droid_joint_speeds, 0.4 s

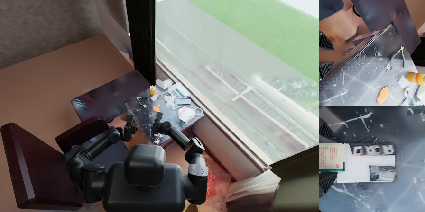R joints -45 -15 58 -69 -113 35 -74, 486 -52 29, 21 -4 -98, -18 -98 0, 50. L joints -28 42 -44 -113 91 39 65, 490 149 133, 64 -3 -77, -5 -100 0, 19. Camera -100 -40 1354, 54 -1 -84, 2 -100 3

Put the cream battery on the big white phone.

[0.00, 0.00, 0.01, 0.02, 0.02, 0.00, 0.03, 0.33, 0.00, 0.00, 0.00, 0.00, 0.00, 0.00, 0.00, 0.80]
